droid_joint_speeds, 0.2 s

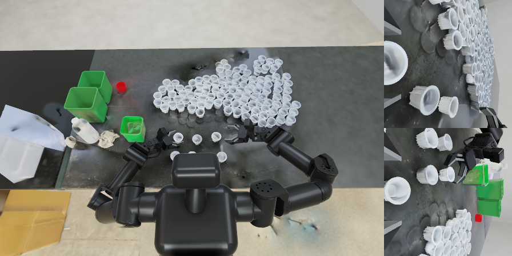R joints -49 -72 78 -101 -54 -6 38, 430 -184 113, 24 87 -42, 96 -27 0, 81. L joints 0 41 -22 -114 26 27 -26, 439 97 50, 51 -75 -43, -83 -56 1, 81. Camera -91 0 1195, 46 1 -89, 0 -100 -2

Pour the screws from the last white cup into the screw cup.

[0.00, 0.00, 0.00, 0.00, 0.00, 0.00, 0.00, 0.23, 0.11, 0.20, 0.30, -0.45, 0.26, 0.31, 0.04, 0.23]
